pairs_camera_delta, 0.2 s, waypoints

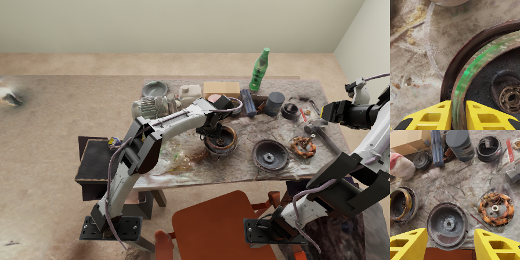R 432 -47 680, -25 -6 97, 94 21 26, 41. L 59 11 918, 5 25 97, 94 33 -14, 11. Camera 835, -1 -56 -83

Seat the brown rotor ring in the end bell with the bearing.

R: position x=+0 y=+0 z=+0 rotation rx=+0.0 ry=+0.0 rz=+0.1 grip=+1 | L: position x=-2 y=+6 z=+5 rotation rx=-0.8 ry=-0.3 rz=+0.2 grip=-11
